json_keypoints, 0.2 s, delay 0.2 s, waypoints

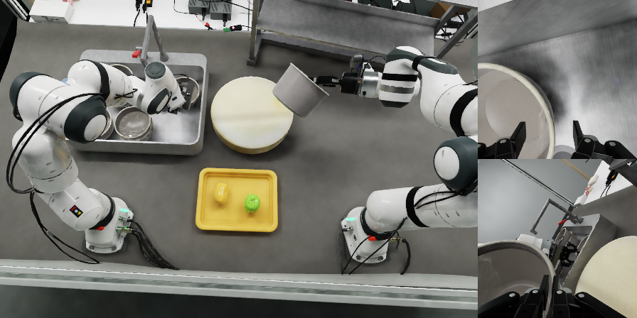R 467 -242 327, 18 96 -19, 48 -26 -84, 9. L 506 290 56, 21 -3 -98, -96 17 -21, 59. Camera -190 7 1220, 35 0 -94, 4 -100 1
{"right": {"points": [445.0, -358.3, 349.2, 460.1, -238.8, 338.8, 474.0, -246.2, 314.5]}, "left": {"points": [481.7, 293.4, 173.2, 468.5, 296.4, 47.6, 544.2, 282.8, 64.0]}}

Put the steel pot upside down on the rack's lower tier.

{"right": {"points": [423.2, -418.3, 360.5, 452.6, -301.8, 367.6, 455.5, -303.0, 347.9]}, "left": {"points": [482.7, 293.3, 171.4, 469.3, 296.3, 45.9, 544.7, 282.1, 62.0]}}
